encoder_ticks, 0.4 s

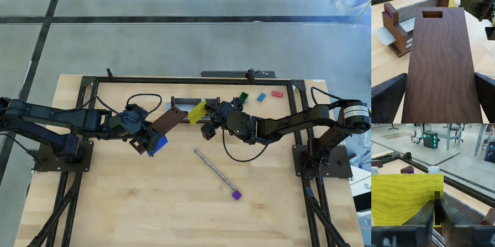R joints -5 94 39 32 37 14, 152 -58 148, 68 65 -33, 69 -72 0, 6. L joints 1 66 44 -22 -19 -44, 52 131 176, 32 -68 -66, -67 -66 34, 70. Camera -311 15 1023, 42 1 -91, 2 -100 0
1987,3117,2489,2407,2464,2211,6,2055,2798,2548,1799,1830,1545,70

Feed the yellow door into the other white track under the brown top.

1998,3126,2505,2388,2474,2222,0,2055,2798,2548,1799,1830,1545,56
